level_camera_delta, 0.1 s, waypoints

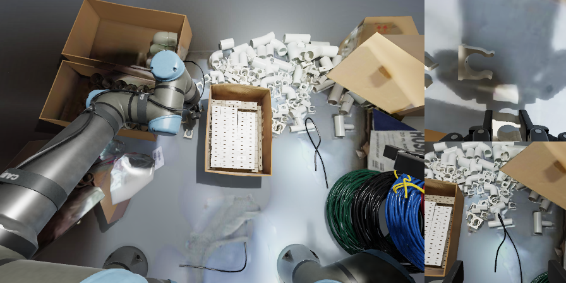R 360 331 43, -2 89 45, 100 0 4, 88. L -55 705 253, 14 99 2, -22 1 98, 30. Camera 730, 1 99 17, 100 -1 0

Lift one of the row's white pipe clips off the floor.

L497484498501500501470
